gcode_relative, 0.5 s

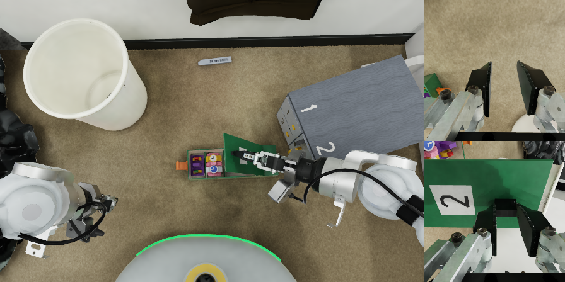R 399 -13 226, 27 86 -44, -4 47 88, 22. L 284 304 174, 1 0 -100, 20 98 0, 29. Camera 306 1 860, 19 8 -98, 3 -100 -7

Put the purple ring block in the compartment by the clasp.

T1 G91 G1 X-6.6 Y73.5 Z-65.1 A-31.0 B-2.8 C0.8 S8.5
T2 G91 G1 X-13.2 Y23.2 Z12.2 A0.0 B0.2 C-2.5 S29.0
